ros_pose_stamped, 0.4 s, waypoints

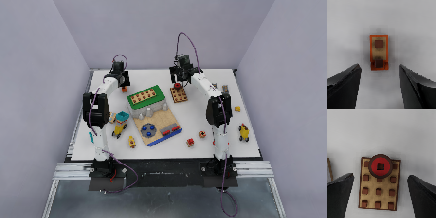R 548 -105 134, 69 19 -70, 27 -96 0, 76. L 550 276 78, 67 12 -73, 18 -98 0, 56. Camera -173 14 950, 51 -2 -86, -1 -100 1
right_pose: {position: {x: 0.5479, y: -0.1054, z: 0.1343}, orientation: {x: -0.913, y: -0.126, z: -0.384, w: 0.053}}
right_gripper: {position: 0.0759}
left_pose: {position: {x: 0.5496, y: 0.2760, z: 0.0777}, orientation: {x: -0.926, y: -0.083, z: -0.367, w: 0.033}}
left_gripper: {position: 0.0564}

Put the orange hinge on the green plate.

right_gripper: {position: 0.0757}
left_pose: {position: {x: 0.5587, y: 0.2774, z: 0.0445}, orientation: {x: -0.924, y: -0.087, z: -0.370, w: 0.034}}
left_gripper: {position: 0.0551}
